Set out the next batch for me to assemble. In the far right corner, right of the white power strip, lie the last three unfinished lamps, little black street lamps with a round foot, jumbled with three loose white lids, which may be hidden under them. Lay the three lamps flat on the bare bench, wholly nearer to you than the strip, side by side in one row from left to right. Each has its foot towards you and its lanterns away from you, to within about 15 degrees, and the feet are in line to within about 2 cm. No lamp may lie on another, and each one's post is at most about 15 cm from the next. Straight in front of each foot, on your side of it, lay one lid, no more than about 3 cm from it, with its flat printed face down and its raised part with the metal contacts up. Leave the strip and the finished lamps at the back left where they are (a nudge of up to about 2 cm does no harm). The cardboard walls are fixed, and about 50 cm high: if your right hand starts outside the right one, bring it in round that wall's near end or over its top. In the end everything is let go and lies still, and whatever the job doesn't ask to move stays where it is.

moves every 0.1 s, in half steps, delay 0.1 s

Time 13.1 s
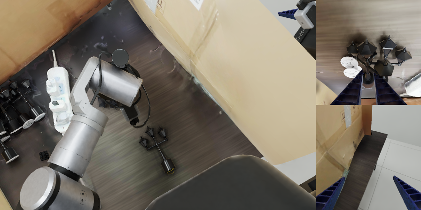C577 R563697342434556550560499580103e633615259 L467749325494597525411506455023e455665244

L500502500500500500477
L500500500500502500489
L500500500500500500494
L500502500500500500494
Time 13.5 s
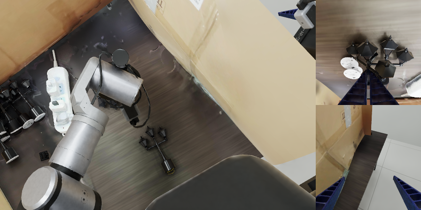C577 R563697342434556550560499580103e633615259 L467749325494597525411506456007e455665244

L501502498500500500494
L501482498
L500460497
L499436502
L502418504
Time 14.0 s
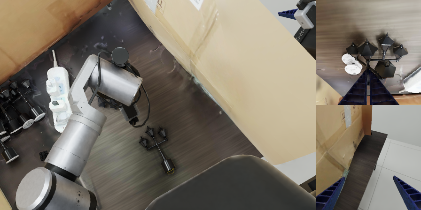C577 R563697342434556550560499580103e633615259 L467744325493597524411505455007e453664244

L504446505e493496500
L502482504e504506498
L506506495
L502502497
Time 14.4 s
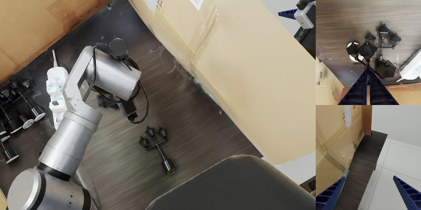C577 R563697342434556550560499580103e633615259 L467735326493597525411506455007e450663244

L504502498
L502502497
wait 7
L504486488498520499494
L507474476498542496494
L507480466496558495494
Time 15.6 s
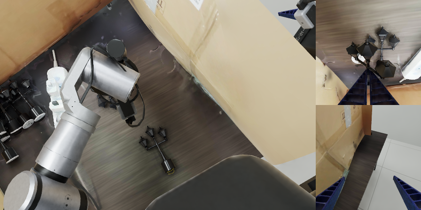C577 R563697342434556550560499580103e633615259 L468734323497597524406506465007e448663242

L511492456495570494494
L509498452495572494494
L508502454495570494494
L509504452495570494494
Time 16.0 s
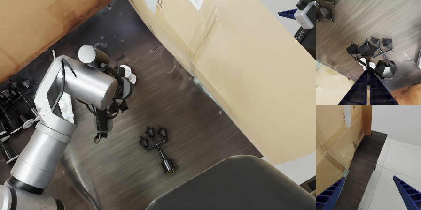C577 R563697342434556550560499580103e633615259 L471732314513598517402510516007e438663238

L505506450493570495494
L503510446494570498494
L505508447495572497494
L506508446495572494494
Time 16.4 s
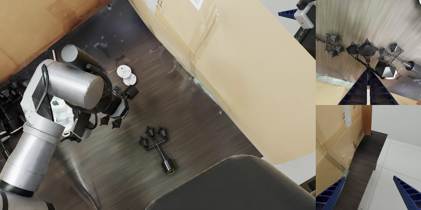C577 R563697342434556550560499580103e633615259 L473733303523597503425516564007e436662237

L503508446496570495494e509502504
L504508442495572497494e511502505
L510508441495572494494
L507508441495572494494
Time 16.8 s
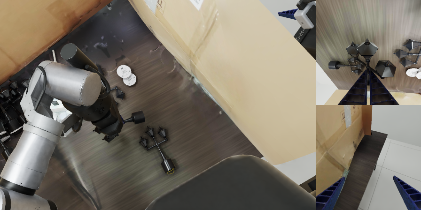C577 R563697342434556550560499580103e633615259 L474735290525596487470521593007e437662237

L507506441493572495494
L510506441492572497494
L508508442492572497494
L506512443494574498494e511486515
